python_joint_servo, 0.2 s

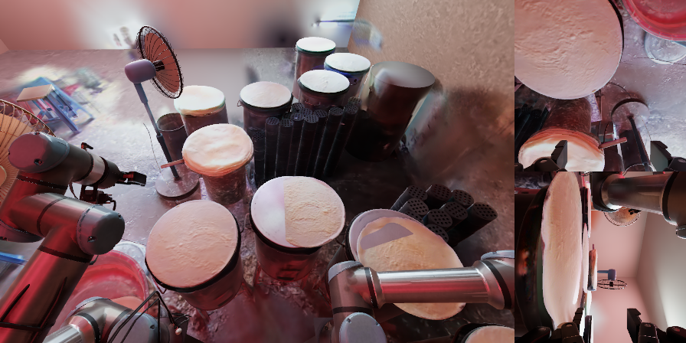R joints -5 -24 37 -14 -65 -90, 206 -853 898, 50 87 0, 0 0 100, 48. L joints 73 -126 113 -104 -81 -15, 374 375 1163, 48 3 -88, -1 100 2, 87. Camera -60 -31 1703, 67 1 -75, 0 -100 -1
right.servo_j([-0.080, -0.414, 0.650, -0.242, -1.127, -1.566])
right.gripper.move(0.048)
left.servo_j([1.275, -2.201, 1.969, -1.810, -1.412, -0.260])
left.gripper.move(0.087)

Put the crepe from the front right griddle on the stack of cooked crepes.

right.servo_j([-0.078, -0.402, 0.686, -0.289, -1.124, -1.566])
right.gripper.move(0.040)
